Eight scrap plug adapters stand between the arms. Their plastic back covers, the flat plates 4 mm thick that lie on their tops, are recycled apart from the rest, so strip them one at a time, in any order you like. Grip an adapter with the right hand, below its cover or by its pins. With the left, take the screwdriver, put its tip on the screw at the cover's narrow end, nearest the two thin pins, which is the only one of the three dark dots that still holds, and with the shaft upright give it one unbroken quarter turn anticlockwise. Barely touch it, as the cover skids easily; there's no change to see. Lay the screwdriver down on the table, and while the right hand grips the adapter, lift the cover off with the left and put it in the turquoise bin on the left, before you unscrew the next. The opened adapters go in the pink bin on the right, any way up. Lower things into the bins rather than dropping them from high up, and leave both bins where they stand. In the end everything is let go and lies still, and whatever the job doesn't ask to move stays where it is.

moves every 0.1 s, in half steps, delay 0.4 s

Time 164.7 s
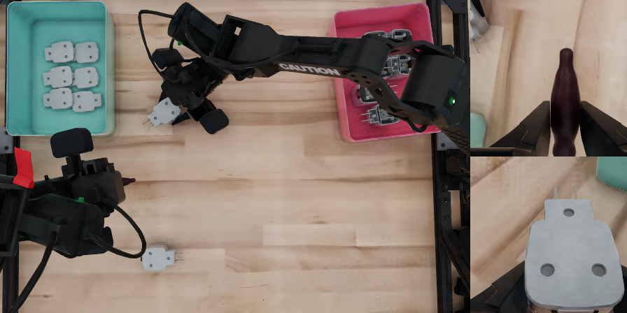C587 R470674277434557451440500580042 L453652243530595511516507401016

L501566493497506508500
L503558497
L504540498
L504526498
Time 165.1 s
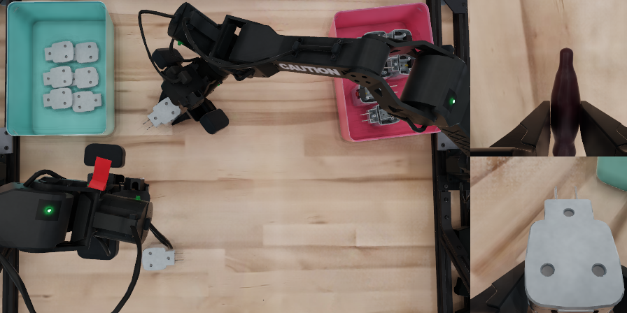C587 R470674277434557451440500580042 L450666237502600500494501400016

L504510498
L504500498
hold
hold
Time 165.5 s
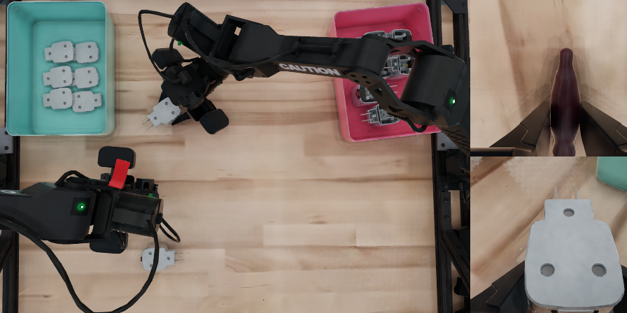C587 R470674277434557451440500580042 L450677237500600500492500400016

hold
L504498498
L502500499500498500518
L502500499500500500518
L502498499500500500513
hold
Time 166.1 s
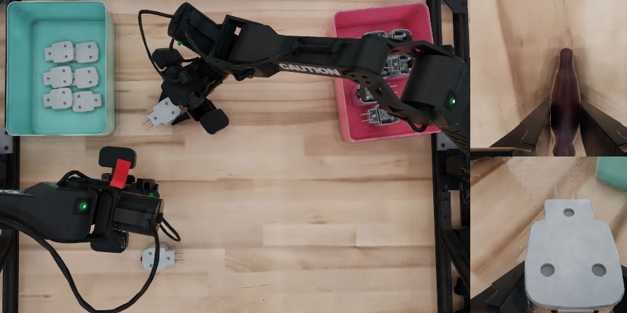C587 R470674277434557451440500580042 L450678237500600500492500400017

hold
hold
hold
L500464500
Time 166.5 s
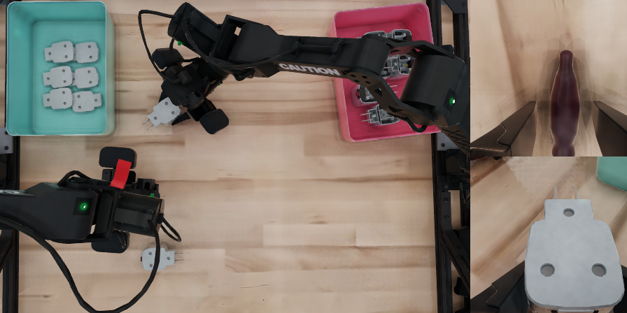C587 R470674277434557451440500580042 L450677237500600500492500400033

L498426501
L500412504501498497500
L502416508502494495500
L511432528503484483505
L515446548506474475505
L523462564510462465509
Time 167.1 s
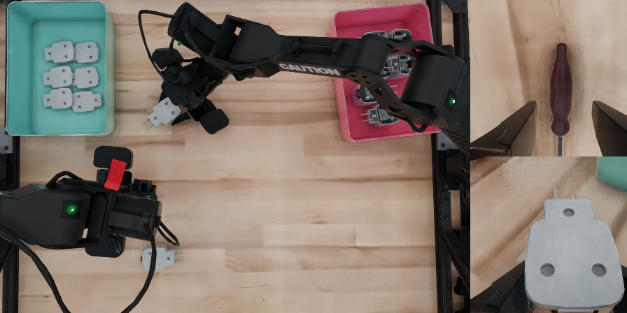C587 R470674277434557451440500580042 L450666237500600500492500400033

L526470572512458459507
L527474578513456457510
L528472580511454457506
L526476576510456458509
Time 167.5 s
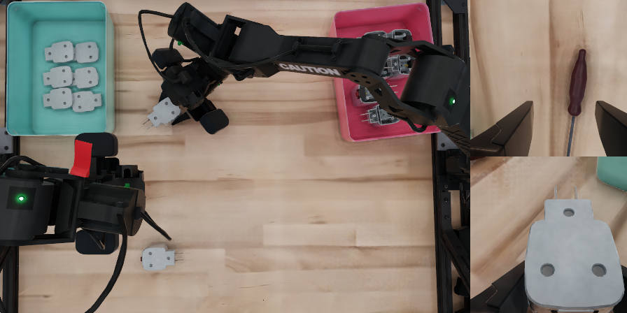C587 R470674277434557451440500580042 L453656243512599503505503400038

L527478573510458460506
L525490565510464465507
L525498559508470470500
L523518545506480480500
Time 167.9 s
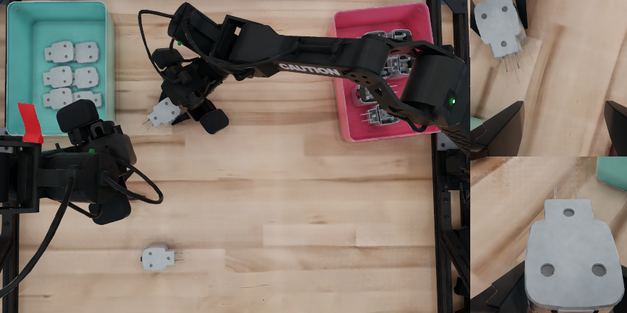C587 R470674277434557451440500580042 L458651258537591520536505407049

L522534534504488489500
L522548523502494495500
L522554519
L513534509
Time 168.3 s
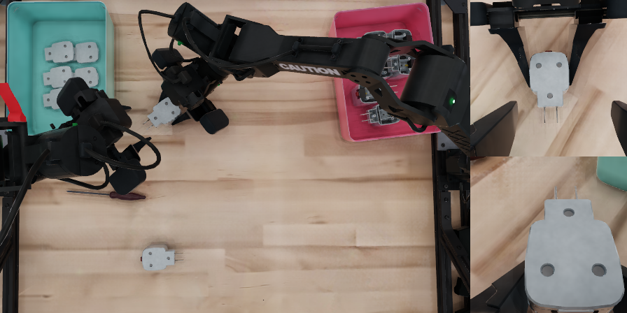C587 R470674277434557451440500580042 L464650270550579535557500418057

L503512503
hold
hold
hold
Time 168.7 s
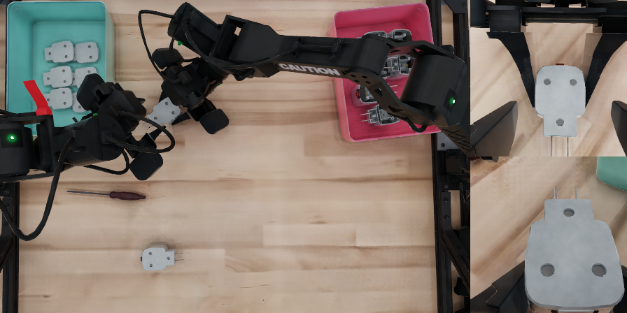C587 R470674277434557451440500580042 L467659275552576539561499421057

L508514507500504500500
L516528515
L516532517501504502500
L516526510
L513522509
L512516508
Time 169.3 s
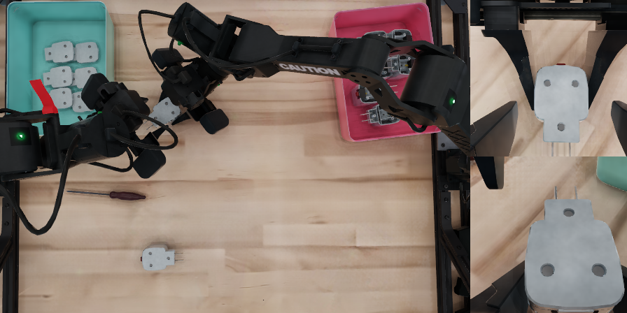C587 R470674277434557451440500580042 L469661276552576538560499420057

L507508506499502498494
L503502501500502500494
L500500500500500500488
L502500499500500500488
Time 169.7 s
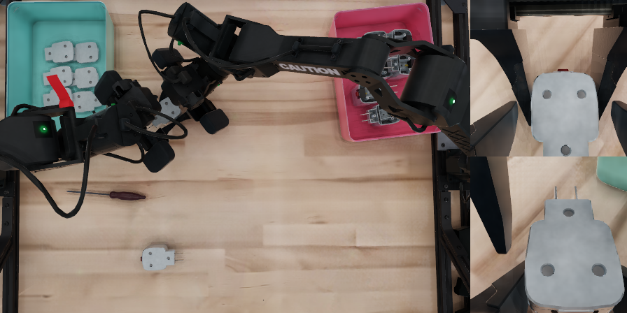C587 R470674277434557451440500580042 L472667278552577537559499419057

L501500502500500500488
L500500500500500500488
L500500500500500500488
L500500500500500500494
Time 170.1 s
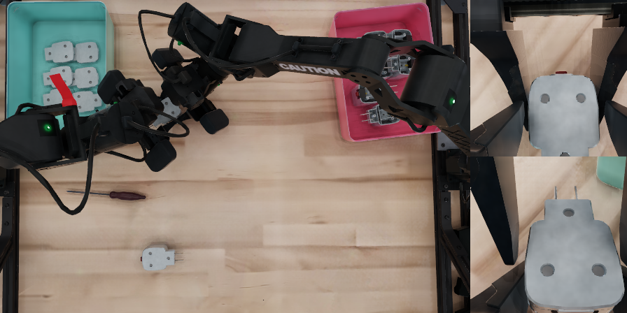C587 R470674277434557451440500580042 L472667278553577536558499418046

L502500499500500500494
L500500500500500500494
L500500500500500500504
hold
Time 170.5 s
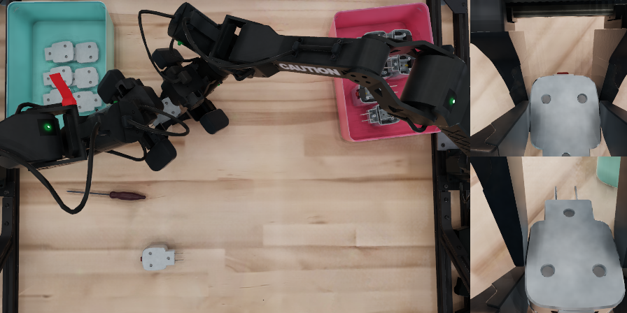C587 R470674277434557451440500580042 L472667278553577537558499418041

hold
L500490500
L500480500
L497462499
L494452496
L474438486
L454432477498502501500
